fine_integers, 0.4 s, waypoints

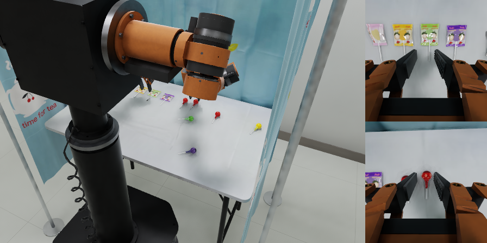R 631 -86 45, 34 0 -94, 0 -100 0, 36. L 568 158 66, 26 -1 -97, -1 -100 0, 37. Camera -544 -562 902, 71 33 -63, 43 -90 1
63059,-8634,4526,30944,-65,5368,3602,56801,15772,6584,31078,-224,4140,3693

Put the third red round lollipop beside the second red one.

61242,-14628,7292,31019,-407,4487,4558,56806,15774,6588,31096,-223,4125,3790
